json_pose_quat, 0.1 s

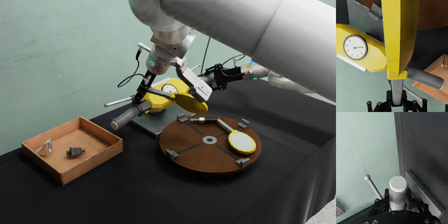R 641 -205 95, 84 40 -36, -43 10 -90, 29. L 602 96 174, 62 -16 -77, -32 84 -44, 18. Camera -103 646 613, 64 -58 -50, -67 -74 0
{"right": {"position": [0.641, -0.205, 0.095], "rotation": [0.515, -0.630, 0.531, -0.234], "gripper": 0.029}, "left": {"position": [0.602, 0.096, 0.174], "rotation": [0.299, -0.230, 0.911, -0.164], "gripper": 0.018}}

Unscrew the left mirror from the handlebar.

{"right": {"rotation": [0.515, -0.631, 0.531, -0.235], "gripper": 0.000}, "left": {"position": [0.601, 0.096, 0.173], "rotation": [0.328, -0.013, 0.941, -0.087], "gripper": 0.000}}
